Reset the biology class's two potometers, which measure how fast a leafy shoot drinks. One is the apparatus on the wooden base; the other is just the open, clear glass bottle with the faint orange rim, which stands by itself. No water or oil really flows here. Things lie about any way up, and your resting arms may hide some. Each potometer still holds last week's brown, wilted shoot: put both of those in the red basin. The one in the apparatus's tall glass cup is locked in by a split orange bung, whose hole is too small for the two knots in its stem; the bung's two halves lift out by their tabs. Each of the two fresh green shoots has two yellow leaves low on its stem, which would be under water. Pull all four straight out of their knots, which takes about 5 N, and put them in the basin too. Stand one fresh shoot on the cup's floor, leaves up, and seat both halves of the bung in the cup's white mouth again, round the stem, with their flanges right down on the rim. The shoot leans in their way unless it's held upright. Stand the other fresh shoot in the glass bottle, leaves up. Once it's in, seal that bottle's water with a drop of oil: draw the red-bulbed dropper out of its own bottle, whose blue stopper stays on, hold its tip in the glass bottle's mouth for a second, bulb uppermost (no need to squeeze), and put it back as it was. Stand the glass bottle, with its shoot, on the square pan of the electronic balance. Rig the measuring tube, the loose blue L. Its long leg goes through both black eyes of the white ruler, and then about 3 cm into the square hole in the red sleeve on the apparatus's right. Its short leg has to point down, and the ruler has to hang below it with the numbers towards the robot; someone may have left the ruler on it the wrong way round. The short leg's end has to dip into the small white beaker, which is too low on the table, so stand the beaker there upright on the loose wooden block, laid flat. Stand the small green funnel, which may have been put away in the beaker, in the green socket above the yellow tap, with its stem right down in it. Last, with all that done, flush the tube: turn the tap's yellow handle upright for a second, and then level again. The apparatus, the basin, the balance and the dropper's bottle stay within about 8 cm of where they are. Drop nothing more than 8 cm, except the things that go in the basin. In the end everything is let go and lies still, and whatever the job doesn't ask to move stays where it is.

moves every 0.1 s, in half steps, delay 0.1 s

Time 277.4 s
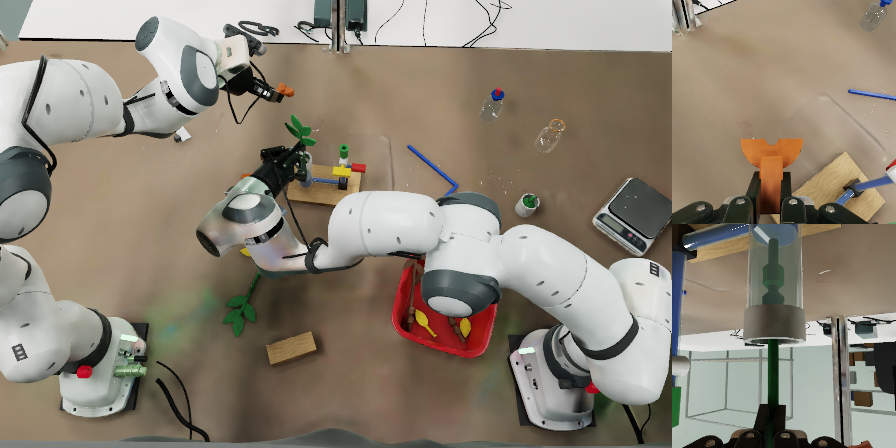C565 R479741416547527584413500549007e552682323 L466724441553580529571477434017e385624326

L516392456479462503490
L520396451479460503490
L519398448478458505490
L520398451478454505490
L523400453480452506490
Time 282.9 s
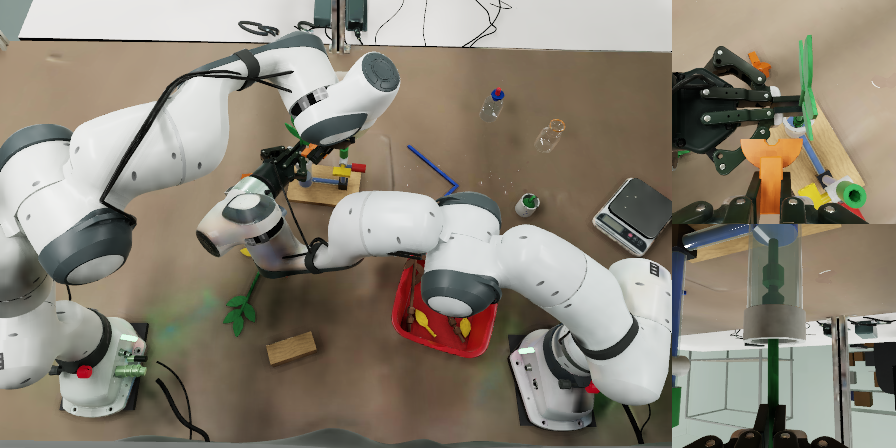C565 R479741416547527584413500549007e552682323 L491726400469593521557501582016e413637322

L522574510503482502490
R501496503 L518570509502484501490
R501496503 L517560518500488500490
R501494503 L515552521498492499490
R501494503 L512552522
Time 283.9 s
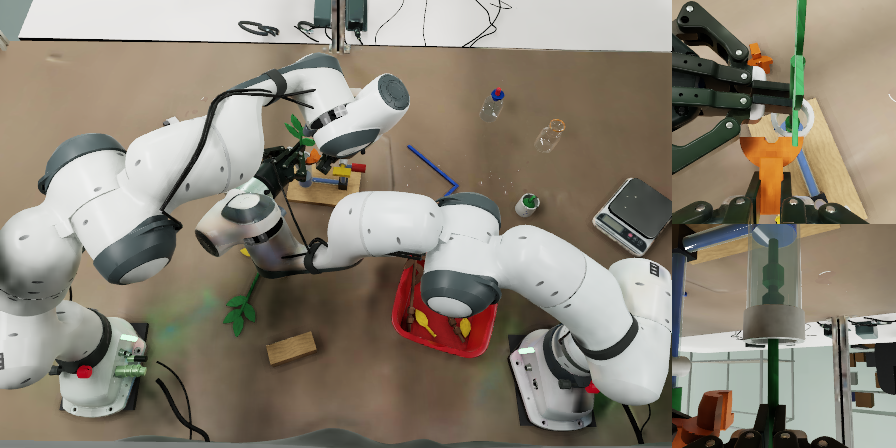C565 R478741416547527584413500549007e552683323 L491742405462591519547501588017e423647325

L518514521499502494490
L518512516499504494490
L519512512499504494490
L519510507497504493490
L519508507497504493490
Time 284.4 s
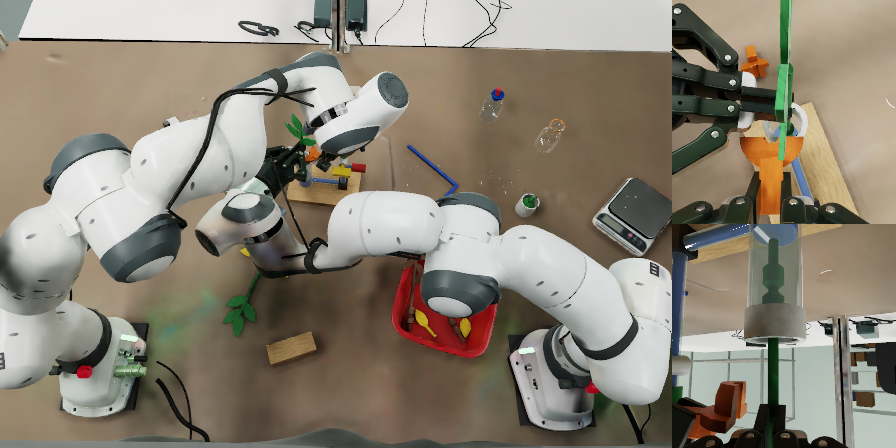C565 R479741416548527584413500549007e552683323 L491743407462590519546501589017e424648327

L519508507497504493490
L519508507497504493490
L518508505497504493490
L518508505499506494490
L518508505499506494490
L518508505498506496490e502506508
L518508505498506496490e502506508
L516508505498506496490
L515506507498504496490
L513506506499504497490
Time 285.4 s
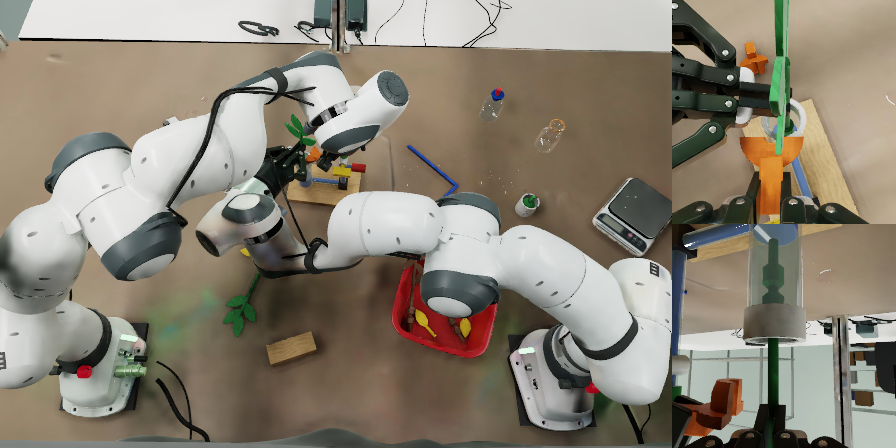C565 R479741416547526584413500549007e552683323 L492744407462591518545501589017e424649327

L513506506499506497490
L514506504499506497490
L514506504499506497490
L513506506499506497490
L513506506499506497490
L513506506499506497490
L513506506499506497490
L513506506499506497490
L513504506
L510504506
L507502504
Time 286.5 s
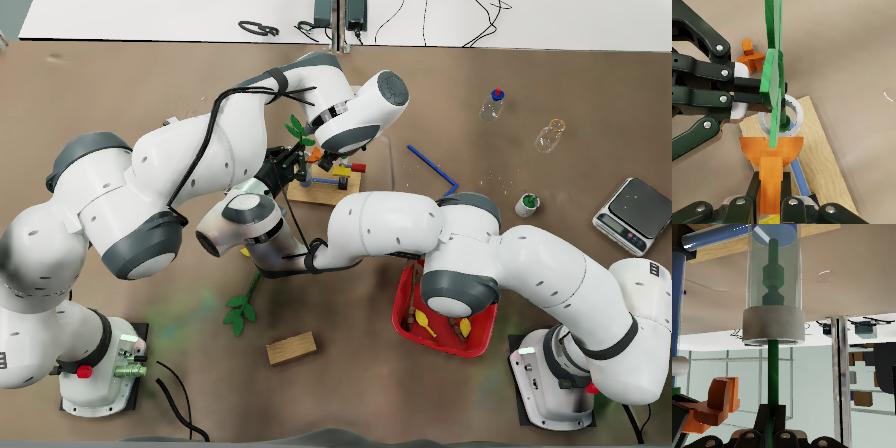C565 R478741416547526584413500549007e552683323 L493744408463591518546501589017e424649328

L505502503
L503500502
hold
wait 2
L501512503
L501522503
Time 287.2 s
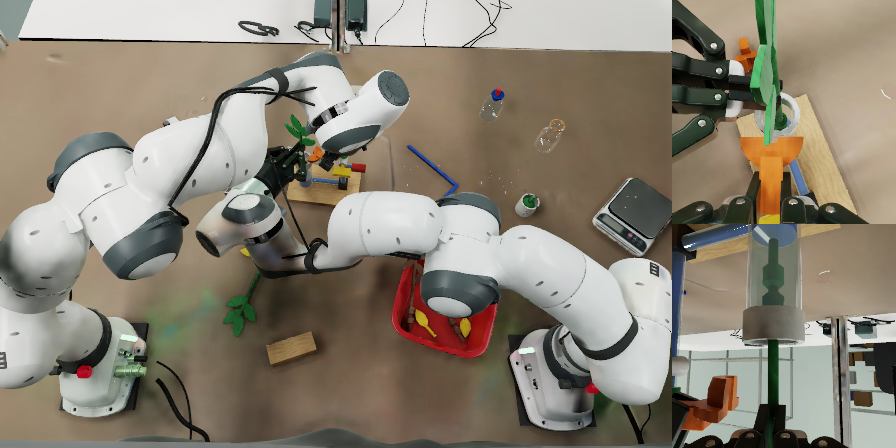C565 R478741416547526584413500549007e552683323 L493744408464591519547501588017e424649328

L495526504
L491526503
L485520505
L481522507
L477524509
L473528509
L468528513
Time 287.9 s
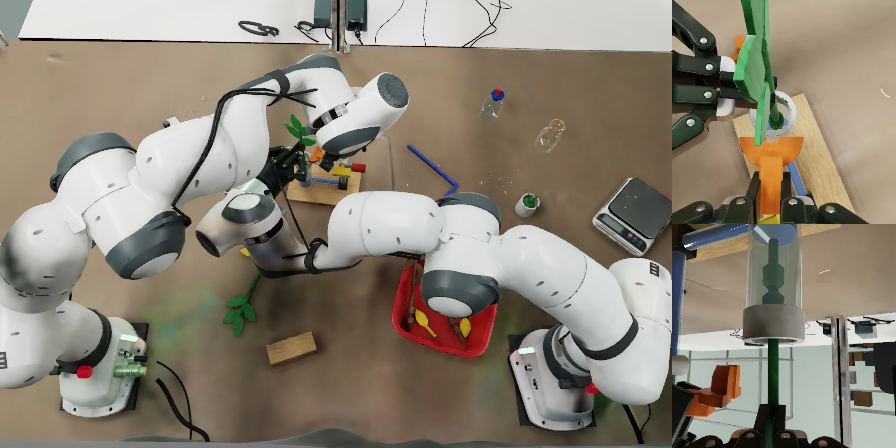C565 R478741416547526584413500549007e552683323 L493746409464591519548500588017e424650328

L463528514
L461528513
L455528514
L451528514
L457526503
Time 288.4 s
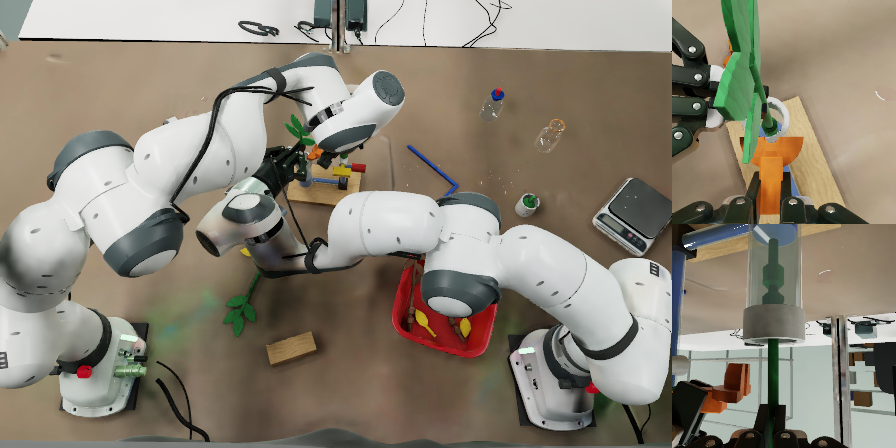C565 R478741416547526584413500549007e552683323 L492747412465592520548499588016e424650329

L473512497
L484502492
L488496490
L488496490
L488496490
L488496490
L488496490
L488496490
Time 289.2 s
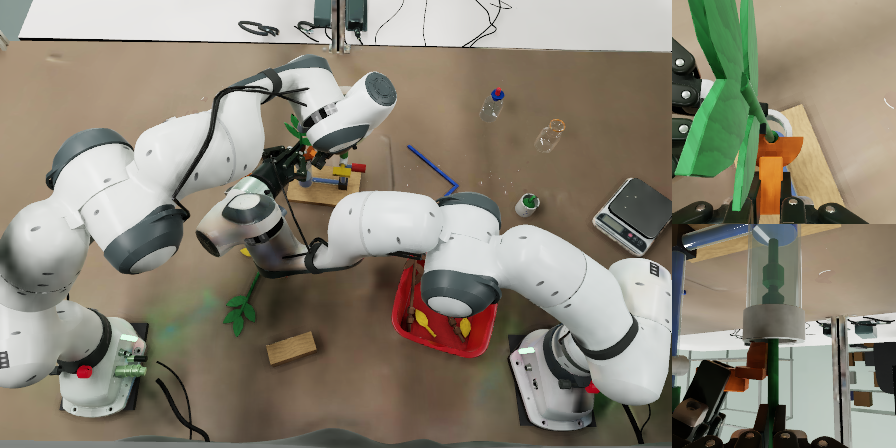C565 R478741416547526584413500549007e552683323 L489750413464591519548501588016e423649330

L489494491
L490496494
L495496497
L496496500
L497496501
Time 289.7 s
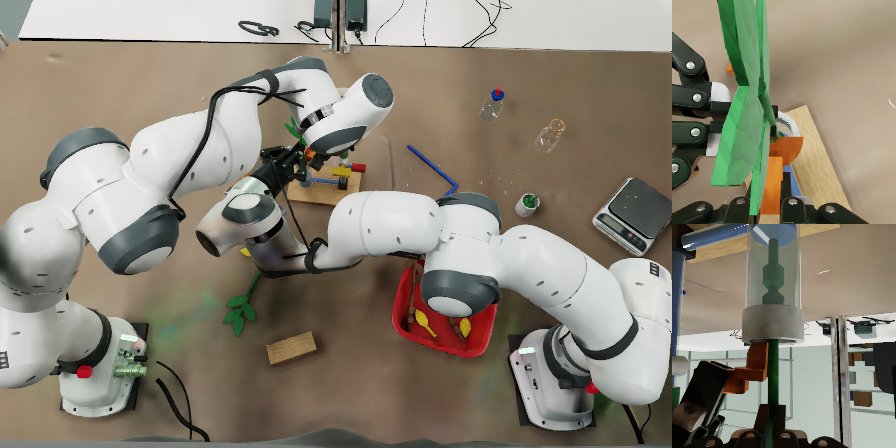C565 R478741416547527584413500549007e552683323 L488750412464592519548501588016e422648329

L497496501
L497496501
L497496501
L497496501
L497496501
L497496501
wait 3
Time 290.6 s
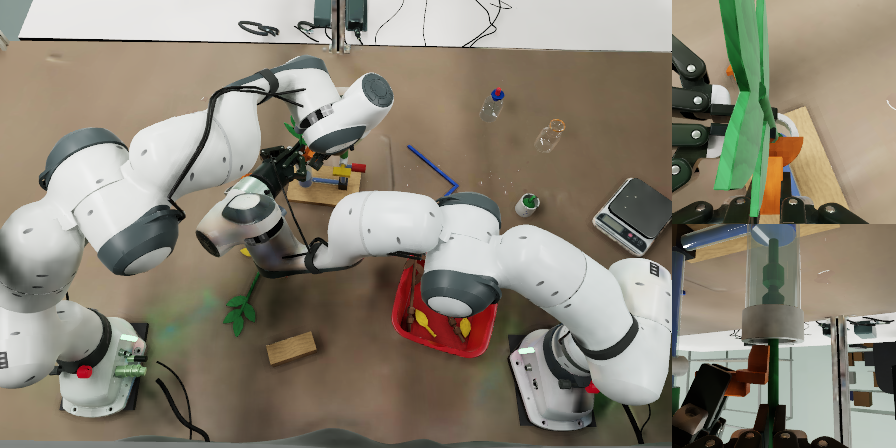C565 R478741416547527584413500549007e552683323 L487750412464591519548500588016e422648329

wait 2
L499506497
L499510497
L499516497
L499520497
L501526498
L501530498
L503534499
L503538499
L503536499
L504538498
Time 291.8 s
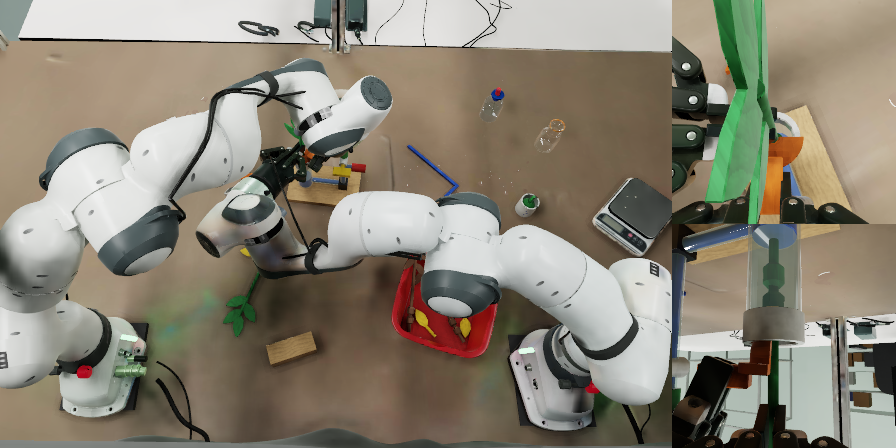C565 R478742416547527584413500548007e552683323 L487752412465592519548500588016e422648329

L504538498
L506536499
L506532499
L506528499
L506524499
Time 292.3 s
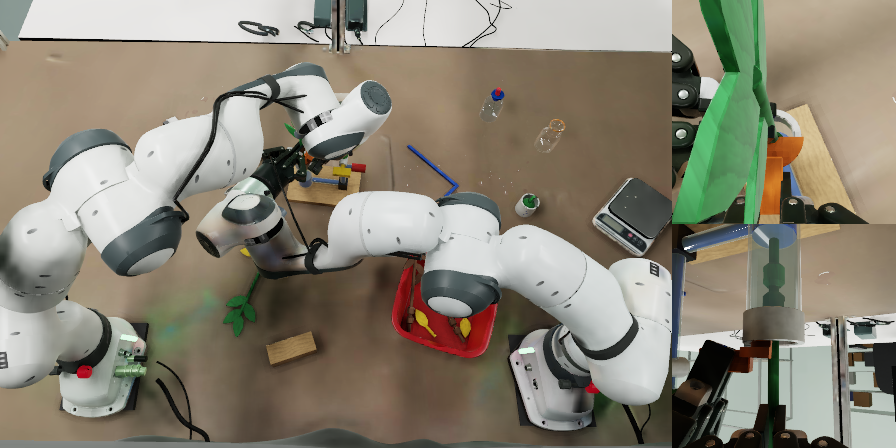C565 R478742416547527584413500549007e552683323 L487754412464591519549501587016e423649329

L506522499
L506520499
L506518499
L506518499
L506518499
L506518499
L506518499
L506518499
L506518499
L506518499
L506518499
L506518499501496498514
L506518499501496498510
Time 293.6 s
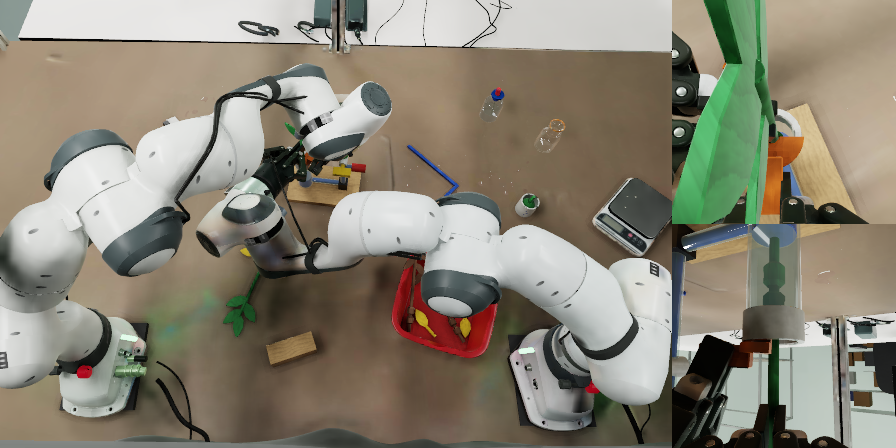C565 R478741416547527584413500549007e552682323 L487755412464591519549501587016e423649329

L506518499500496500510
L509510501
R498504499 L512498503
R498504499 L516488505502498494500
R498504499 L517484506502498494500
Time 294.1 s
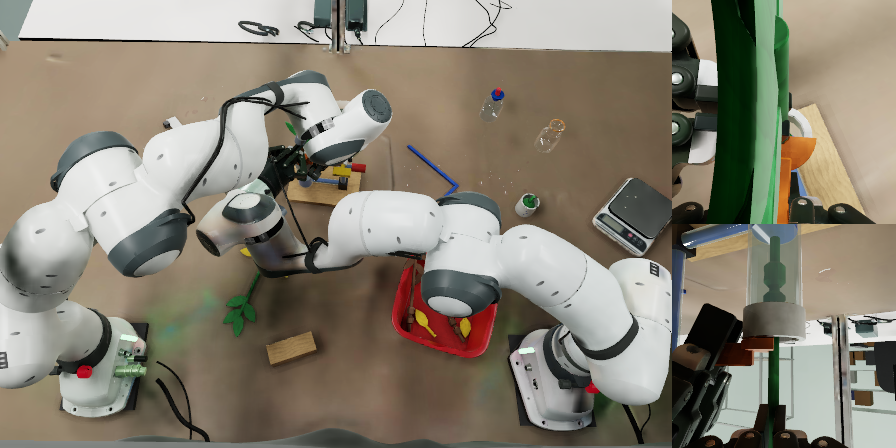C565 R479741416547526584413500549007e552682323 L485759411462591518548502588026e424651329

R498504499 L517484506502498494500
R498504499 L517484506502498494500
R498504499 L517484506502498494500
R498504499 L517484506502498494500
R498504499 L513484506
R498504499 L511488505
R498504499 L506492502
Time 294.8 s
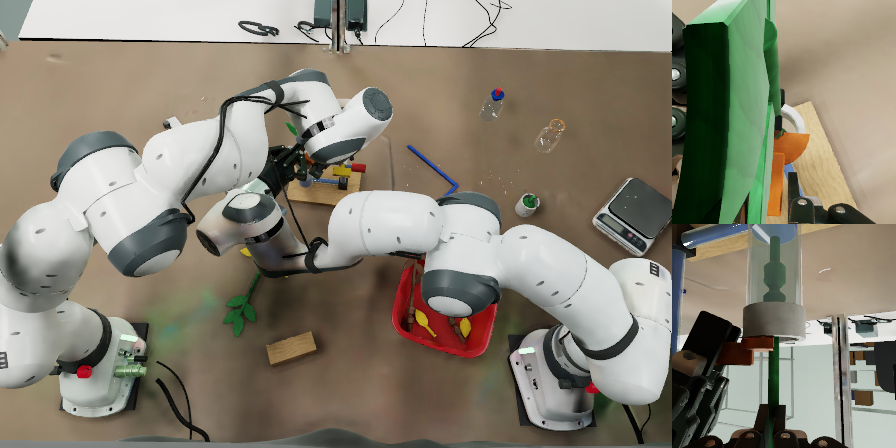C565 R479741417547526584413500549007e552682323 L487758411463591519547501588026e424651329

R498504499 L502496501
R498504499 L507480497
R498504499 L512462493
R498504499 L515446491
R498502499 L512434484497502501500
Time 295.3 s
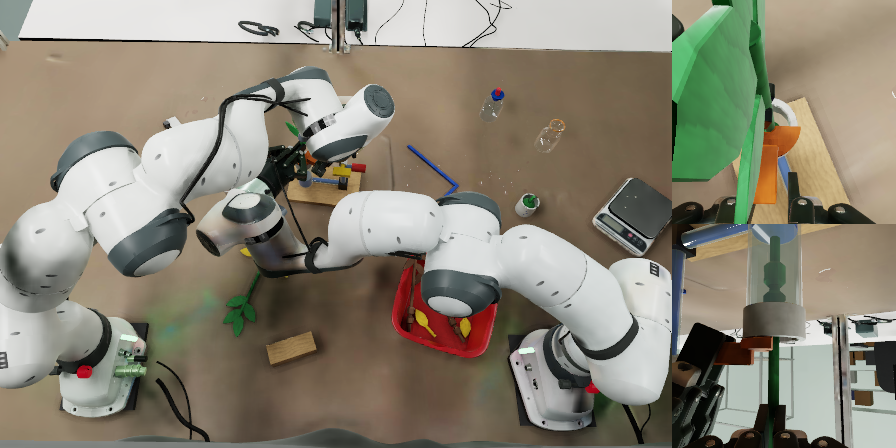C565 R479741417547526584413500549007e552682323 L489756412465592520548499588026e424650329

L509424479497504501500
L506418480496508500500
L496414483493514500500
L485416486490522501500
L470420491488526500500
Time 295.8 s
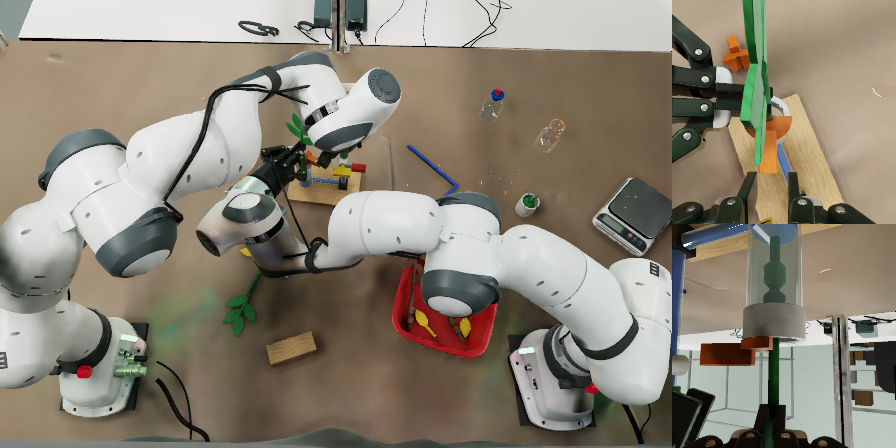C565 R479741417547526584413500549007e552682323 L493743411468593520550498587026e421647328

L462422492488530497500
L452428493486532496500
L448430493484534495500
L449432491485536493500
L452436490485536493500
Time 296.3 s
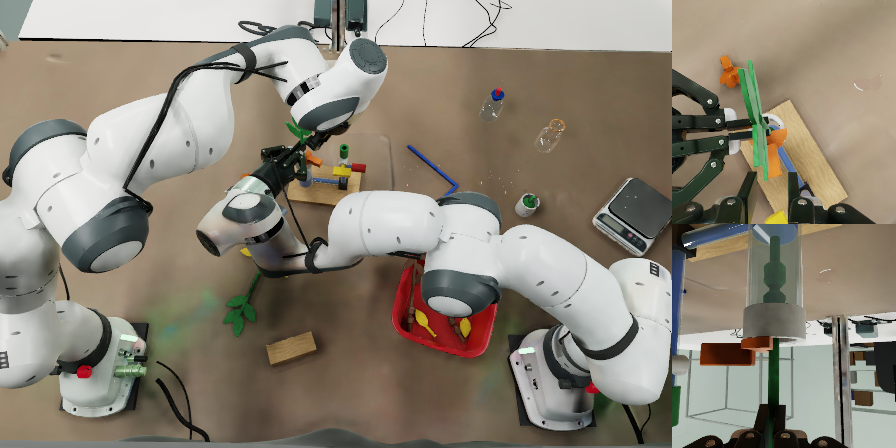C565 R479741417547526584413500549007e552682323 L490729412475595520563501578026e414639326

L455440488487536491500
L458442487488538490500
L460446488486538489500
L460448488488538490500
L460450491488536490500
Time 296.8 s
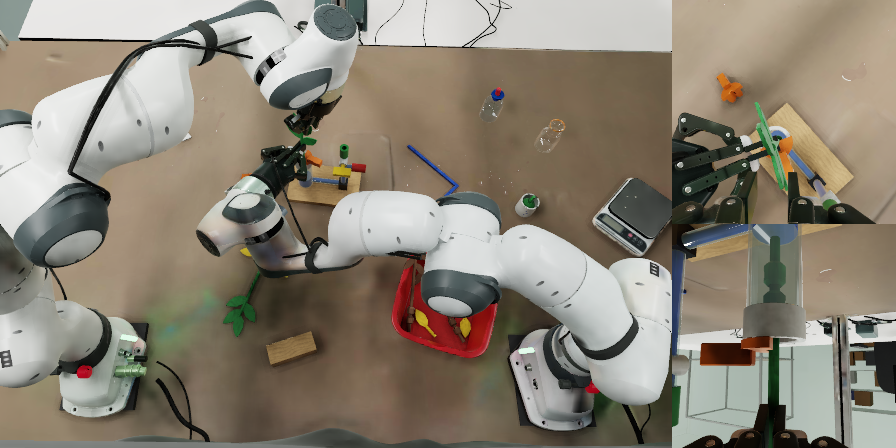C565 R479741417547526584413500549007e552682323 L485718413482597518576501565026e405632325

L460452491489536488500
L462454492490538489500
L460458491491538487500
L462460490491538487500
L462464490491538487500
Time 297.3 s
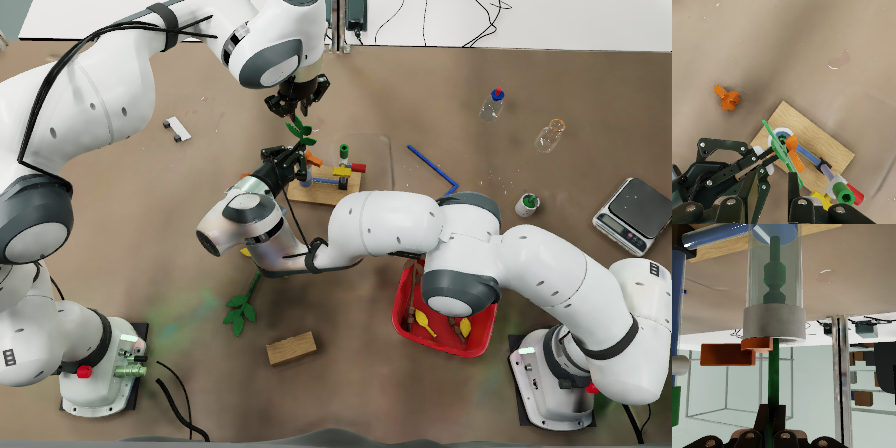C565 R479741416547526584413500549007e552682323 L479707414493599515588499548026e395626323

L463466491493538488500
L463468491494538487500
L465472492496538488500
L465474492497536486500
L465476492497536486500
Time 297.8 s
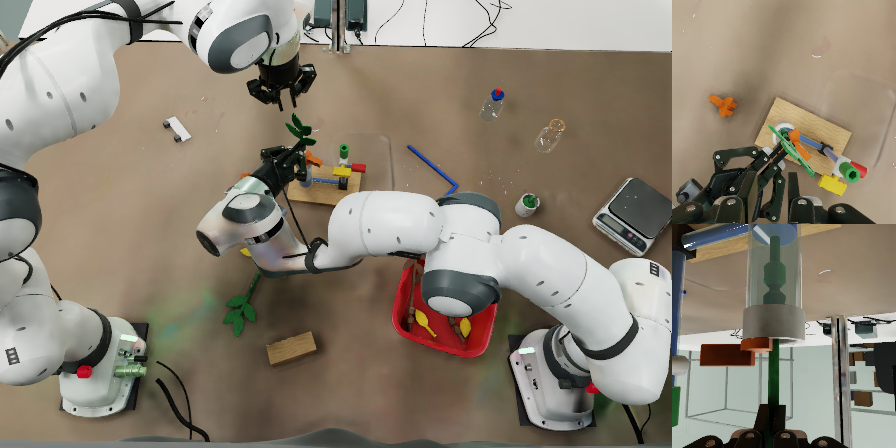C565 R479741416547526584413500549007e552682323 L474700415503599512595494529026e387623321

L462478492497538486500
L462480492499538487500
L461484494499538487500
L463488495500536486500
L463490495500536486500
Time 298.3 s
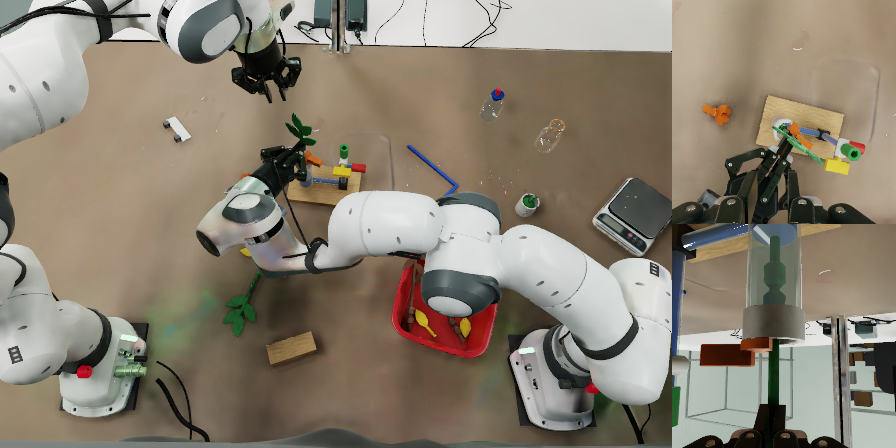C565 R479741416547526584413500549007e552682323 L470696415511599510599488512026e381621319

L471496493500528488500
L472498492501526491500
L475498491501526491500
L477500492501524491500
L473500494502524489500
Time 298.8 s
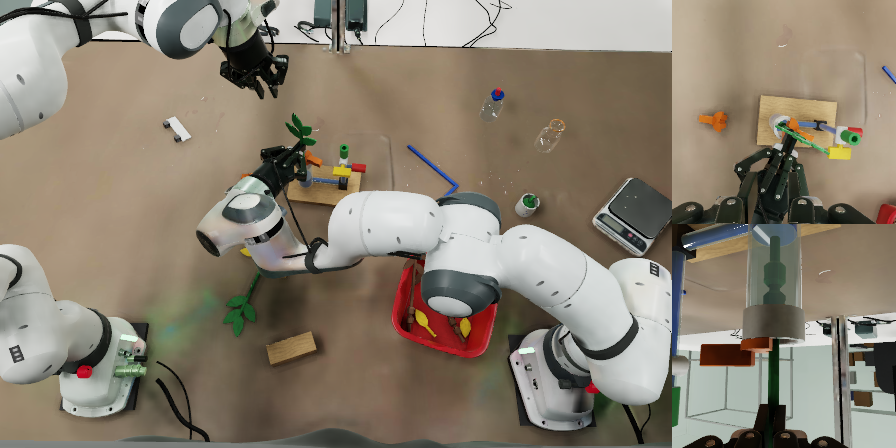C565 R479741416547526584413500549007e552682323 L465694416519598508598481495026e376620318

L472502496502526489500
L471502493502526489500
L477502492501520491500
L484502492502514494500
L489502491500510496500
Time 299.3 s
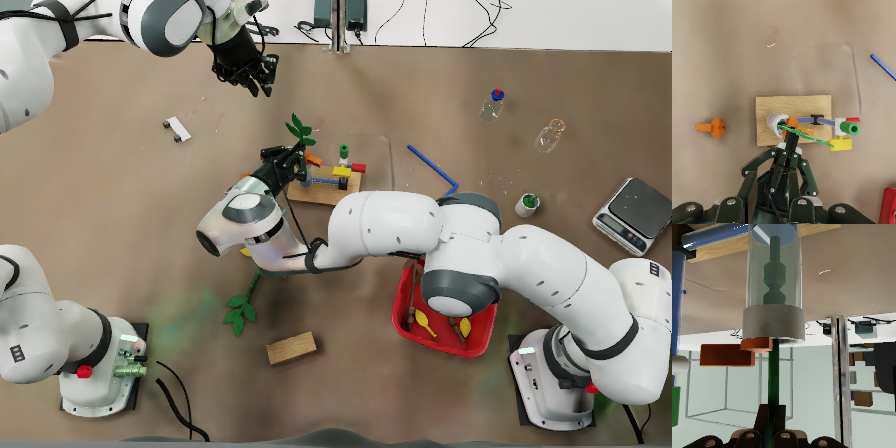C565 R479741416547526584413500549007e552682323 L462693416524597506596477485026e373619317

L491504492500508496500
L493504493500506496500
L491504492499506497500
L490504494501506498500
L490502494501506498500
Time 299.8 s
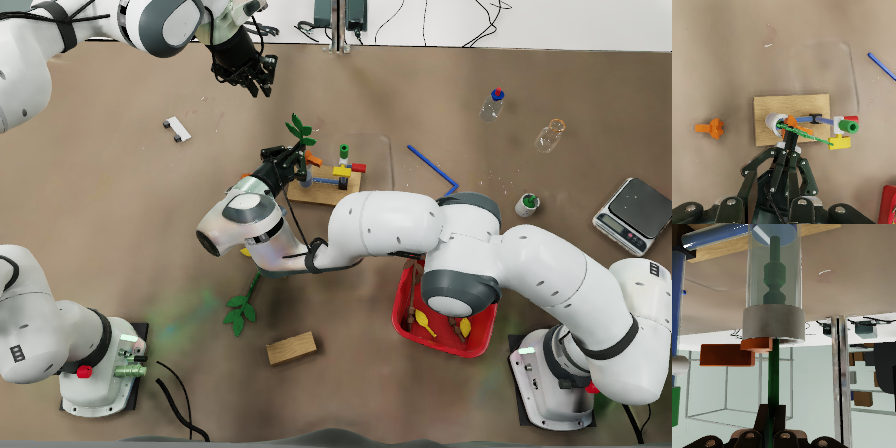C565 R479741416547526584413500549007e552682323 L462693416525597506596476484026e373619316

L490502494501506498500
L490502494501506498500
L490502494501506498500
L490504494501506498500
L490502494
L493502496
L495502497
L497502498
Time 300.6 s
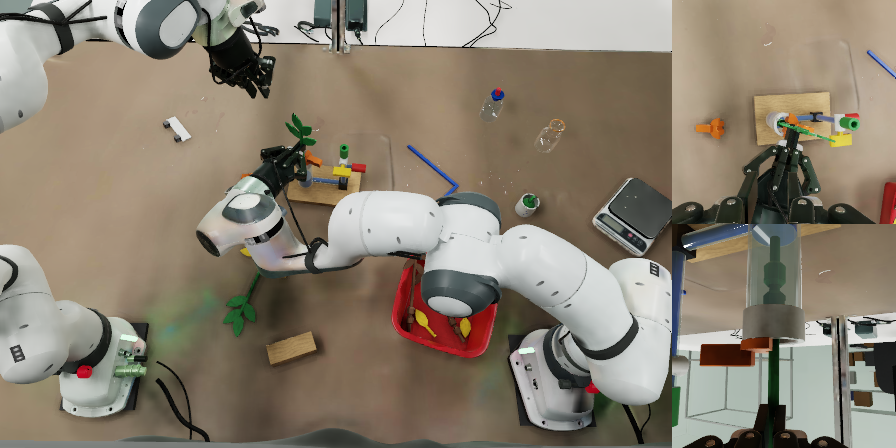C565 R479741416547526584413500549007e552682323 L461693416526596506595476482026e372619316

hold
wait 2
L490500501500510496500
L483500501501518491500
L477504502503524488500
L475506503504528486500
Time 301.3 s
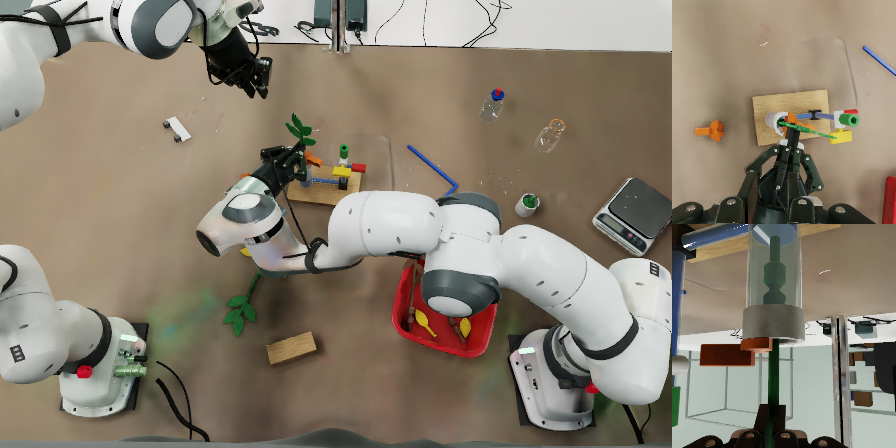C565 R478741416547527584413500549007e552682323 L460694416528596505593474476026e371619315

L473510502505528484500
L474510500505528484500
L474514500507528485500
L474514500507528485500
L476518501507528485500
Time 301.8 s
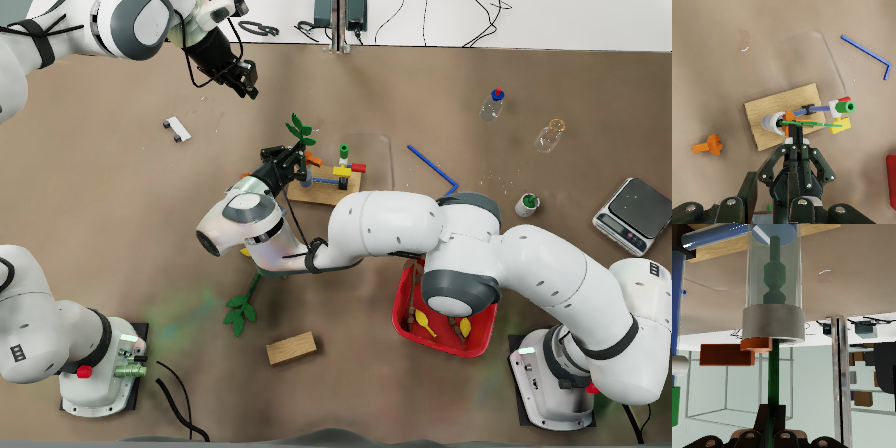C565 R478741416547527584413500549007e552682323 L455696417537593503586467461026e367618314

L476520501507528485500
L476522501510528485500
L476524501510528485500
L477528499510528485500
L477530499510528485500
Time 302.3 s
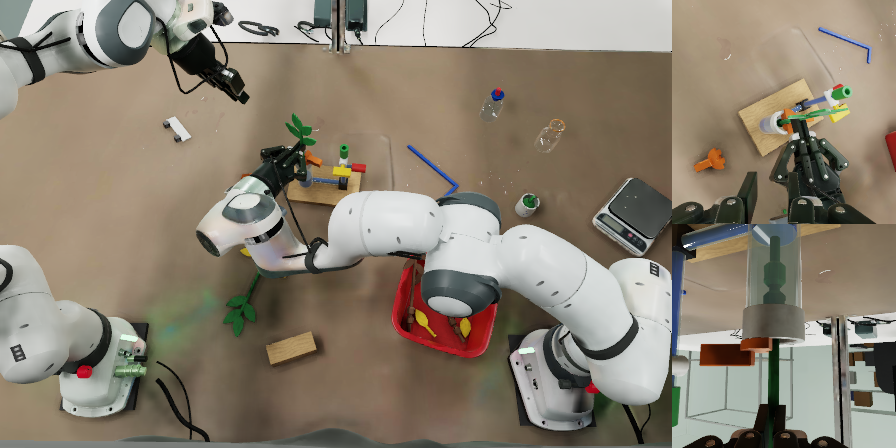C565 R478741416547527584413500549007e552682323 L449700418546589499572462443026e363618314

L477532502511528483500
L477534502511526483500
L479536503512526484500
L479538503512526484500
L481542504512526484500
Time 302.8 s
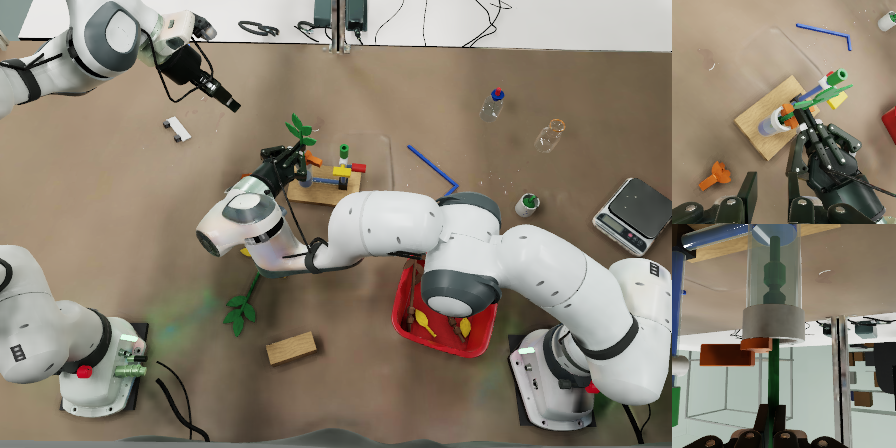C565 R478741416547527584413500549007e552682323 L445707418554584497559459430026e362618314

L481546507514526485500
L481552511514526485500
L482554513514524485500
L482560513516524486500
L482562513515524488500
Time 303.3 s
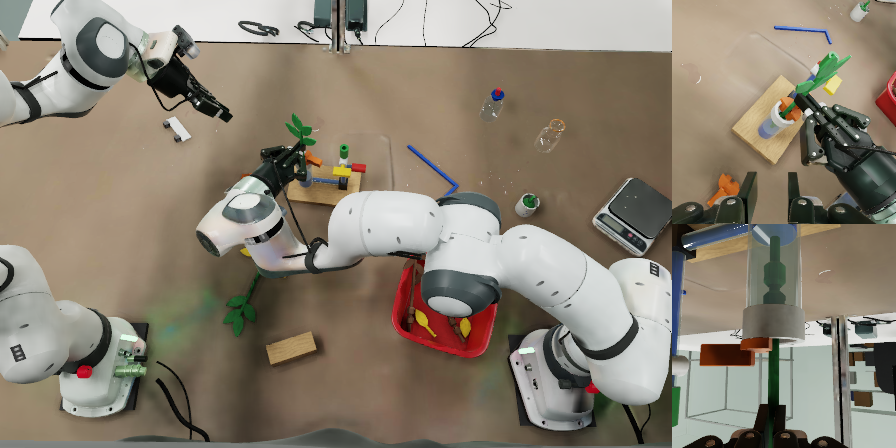C565 R478741416547527584413500549007e552682323 L439716419564577494540461417026e363619317

L482564513515526488500
L482566513514526485500
L482568513514526485500
L480572513514526485500
L480574513514526485500
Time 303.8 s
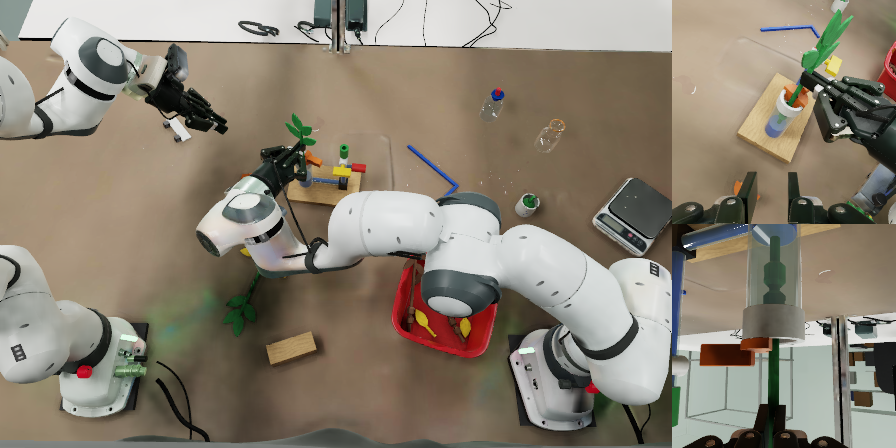C565 R478741416547527584413500549007e552682323 L434728420570571493524468408026e368620322

L480576513512526484500
L480578513514526483500
L480580516515526484500
L480582520515524484500
L483584522515524484500
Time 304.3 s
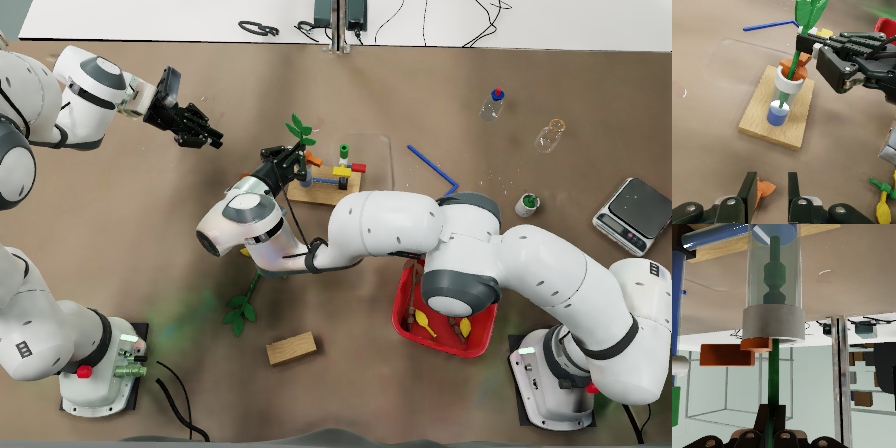C565 R478741416547527584413500549007e552682323 L429743419577564491508476403026e378624332

L486588522516524482500
L488590523516526482500e544570602
L488592523516526482500e536576604
L489586521514524483500
L494564520510518485500
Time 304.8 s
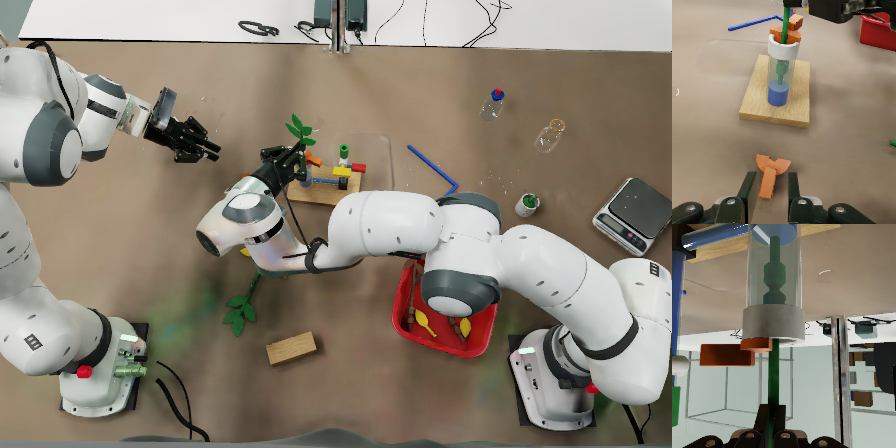C565 R478741416547527584413500549007e552682323 L423758420581557489494489401026e384633345

L498556518507516485500
L503546518506516487500
L504540517505514489500
L505532515502512489500
L504528512502510489500
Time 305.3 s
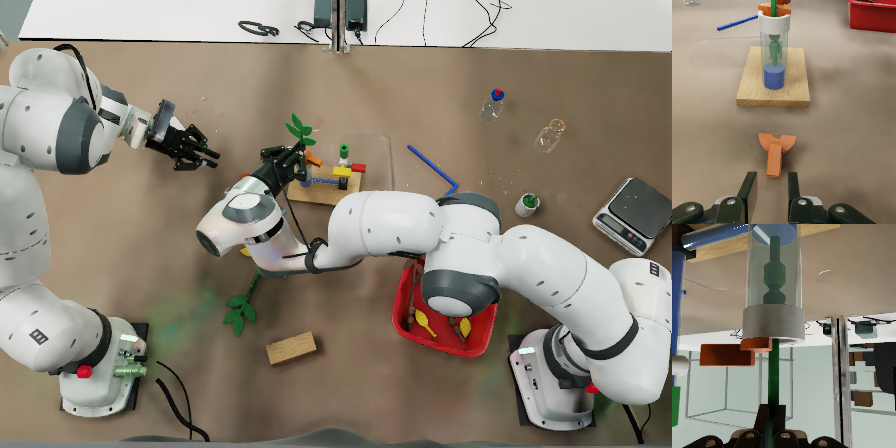C565 R478741416547527584413500549007e552682323 L421768422584553486486496401026e387641355

L505524510501510491500
L505522510501510491500
L505522510499510490500
L508522510499508490500
L506522509499508490500e489534536
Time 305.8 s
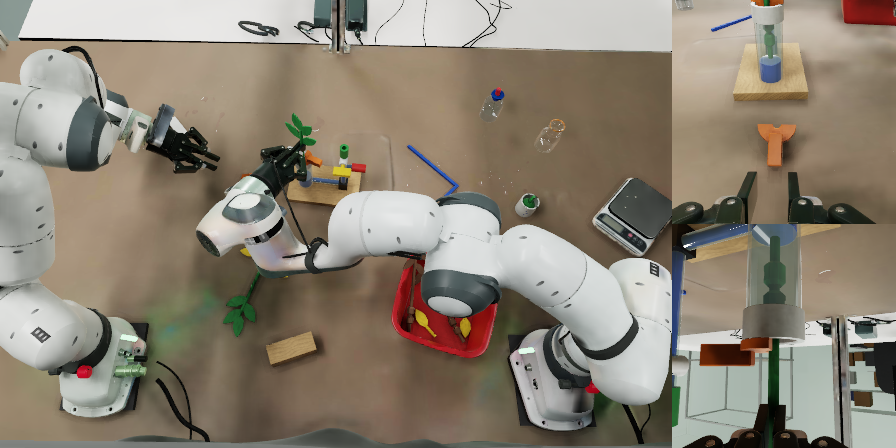C565 R478741416547527584413500549007e552682323 L419772422584551485482500402026e387645359

L507518507498508492500e489528528
L509510508497506493500
L507506507496506495500
L508504505496506495500
L509504504496506495500
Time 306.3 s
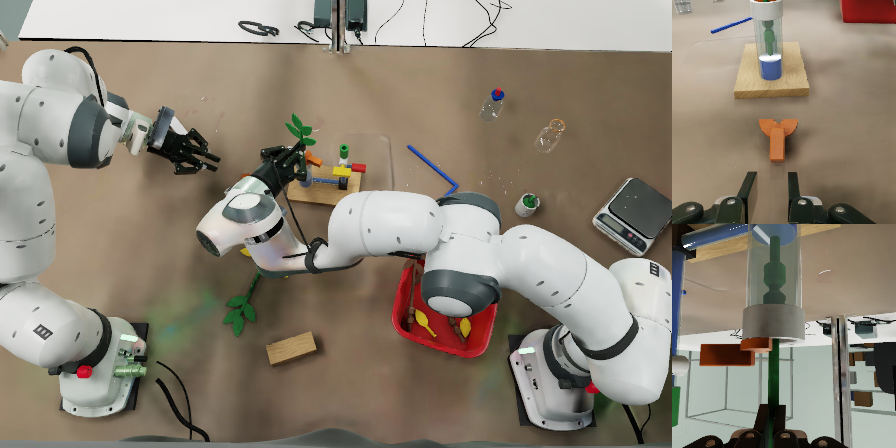C565 R478741416547527584413500549007e552682323 L419774423585550485482502402026e386647361

L508504503495506497500
L508504503495506497500
L508504503495506497500
L508504503495506497500
L506504502495506497500
L504506500495504497500
L501506498
L501502498
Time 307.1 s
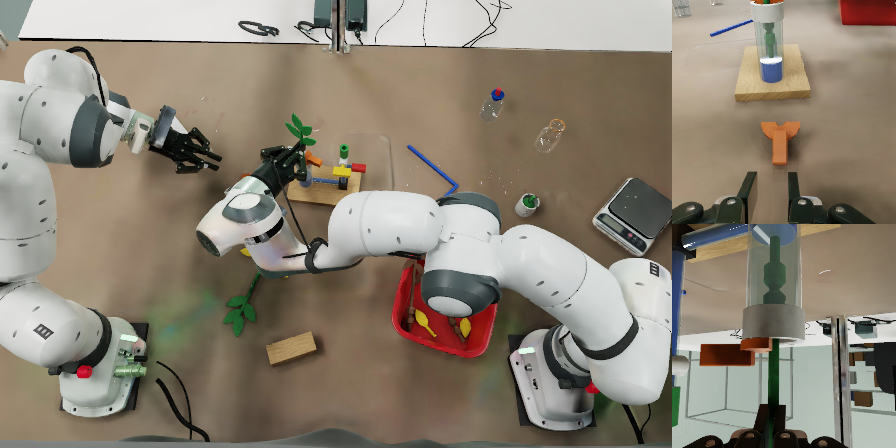C565 R478741416547527584413500549007e552682323 L420774423586549484480502402026e386648362

L501500498
hold
hold
hold
hold
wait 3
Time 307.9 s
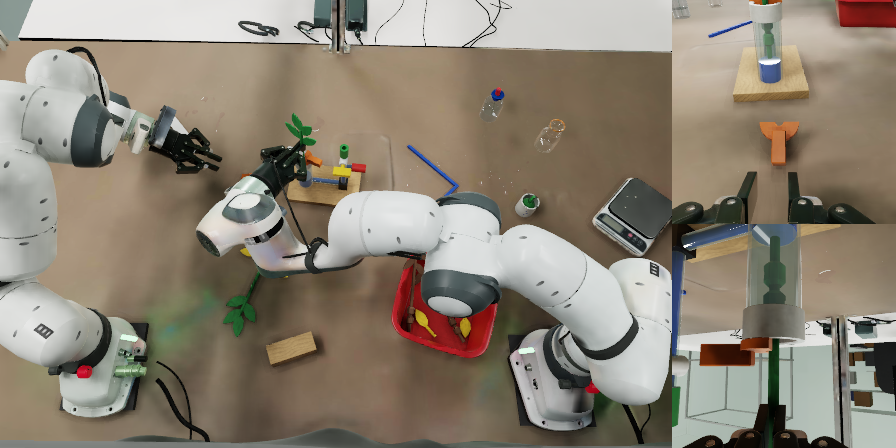C565 R479741416547527584413500549007e552682323 L420774423586548483480501402026e385649363

L518512495495500492500
L536522492495498482500
L549532491495496478500
L553540496497494475500
L552542497499496476500
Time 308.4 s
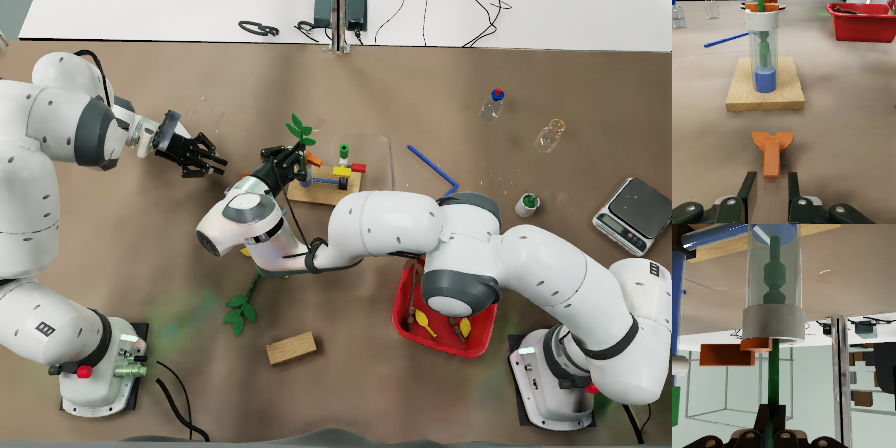C565 R479741416547527584413500549007e552682323 L425777421589541480479498402026e385652366

L549540501502496475500
L534528506502496482500
L531520508505496489500
L529514507505496492500
L529508507506496494500e500506504
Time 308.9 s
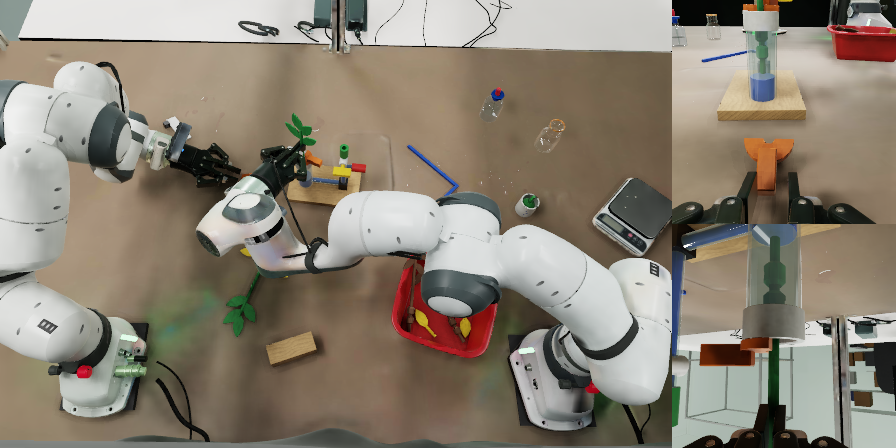C565 R479741416547527584413500549007e552682323 L433783419593530480479497402026e386661371

L528508504508496495500e499502502
L519508507507494497500
L515512507507494500500
L513516509508494503500
L512516508508494503500
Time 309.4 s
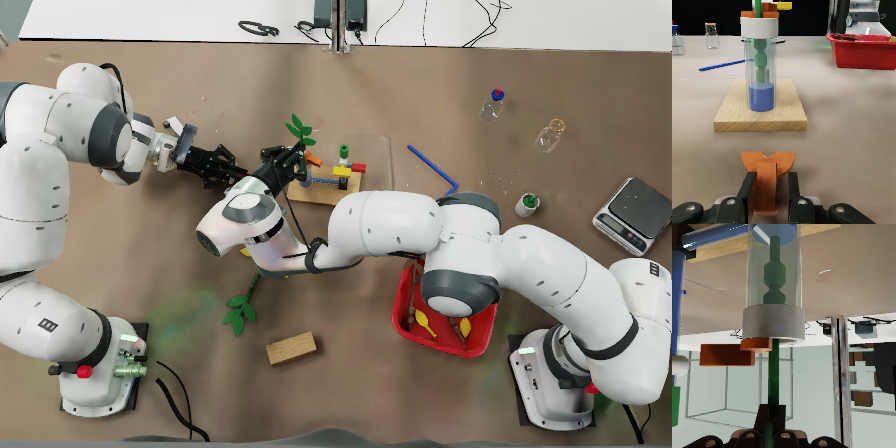C565 R479741416547527584413500549007e552682323 L437782418594526479479497402026e386662372

L513518509508494503500
L516518508508494503500
L513518509507494504500
L509518508508494505500
L505516508508494505500
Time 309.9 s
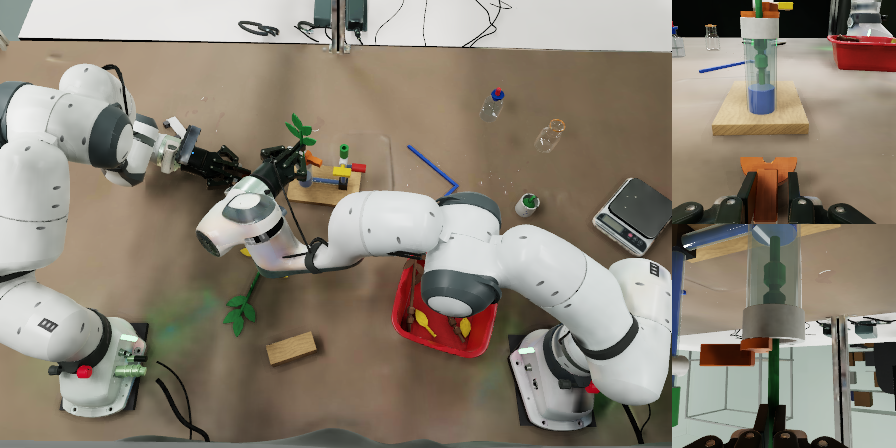C565 R479741416547527584413500549007e552682323 L440783418594526479479497402026e386662372

L502516508508494505500
L502514508507496504500
L503514507507496504500
L503514507507496504500
L503514507507496504500
L503514507507496504500
L503514507507496504500
L502514504507496504500
L503510502505496503500
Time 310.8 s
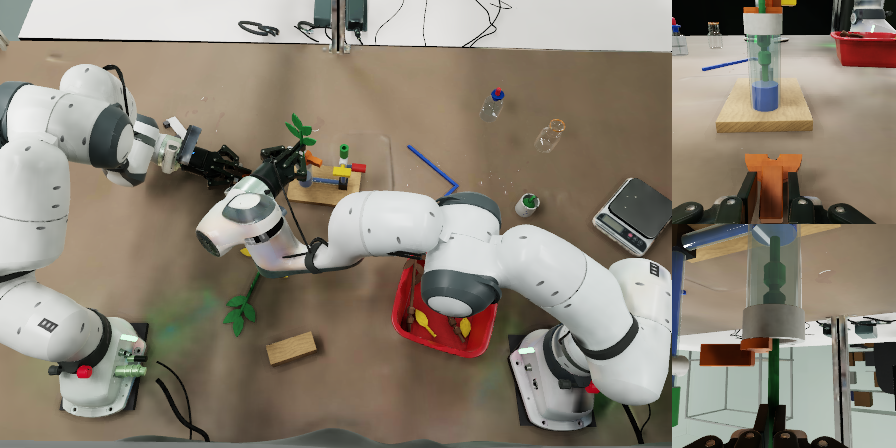C565 R479741416547527584413500549007e552682323 L440784419594527481480499402026e386662372

L501506498
L499502497
L498502496
L498500496
L499500494
L499500494
L499500494
L499500494
L499498494
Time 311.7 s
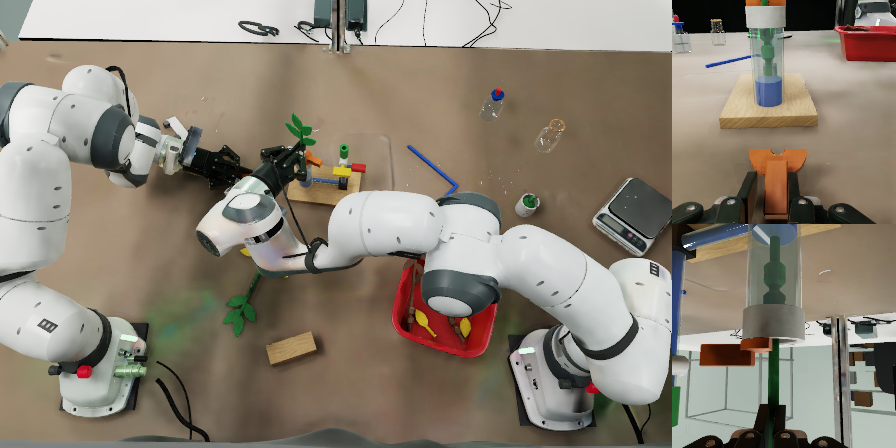C565 R479741416547527584413500549007e552682323 L440785420594528482481500402026e387662372

L498498496
L498496499
L497494501
L497494501
L497494501
L498494499
L498494499
L500494500
L501494498
L501494498
L500494500
L500494500
L500494500
L500494500
L500494500
L500494500
L499494497
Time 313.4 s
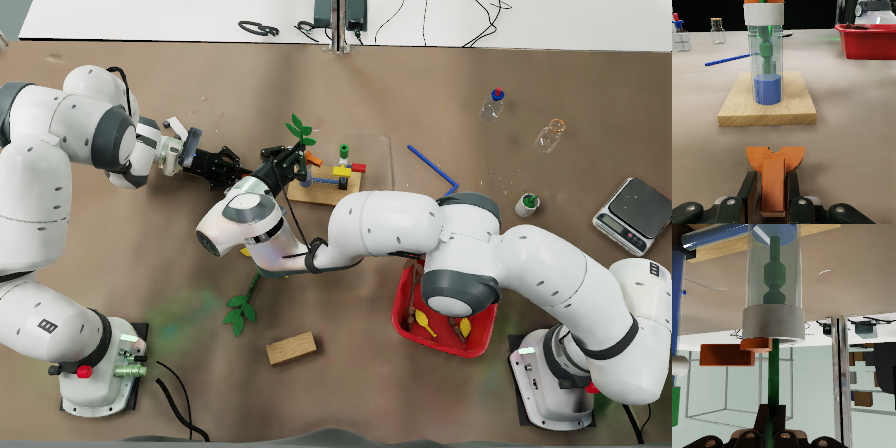C565 R478741416547527584413500549007e552682323 L440785419594528483482500402026e387662371

L499496497
hold
hold
hold
hold
L500502500500502500473
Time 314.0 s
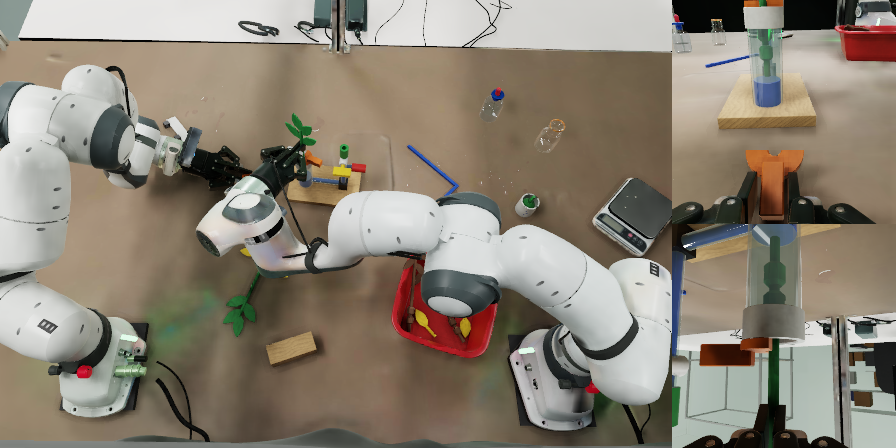C565 R478741416547527584413500549007e552682323 L440785419594528483482500402026e387662371

L500500500500502500473
L500500500500502500476
L500500500500502500483
L500500500500502500483
L500500500500502500483
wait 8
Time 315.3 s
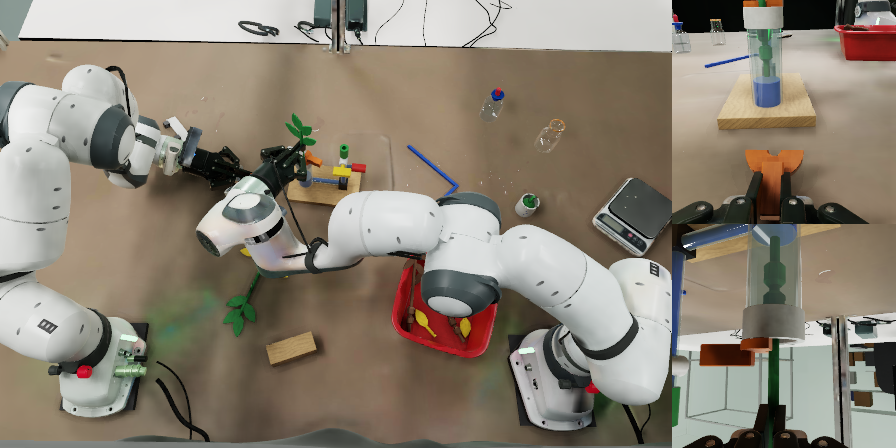C565 R478741416547527584413500549007e552682323 L440785419594528482481501402016e387662371

hold
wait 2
L500486500
L500472500
L508444503500502504490
L514418504502504508490
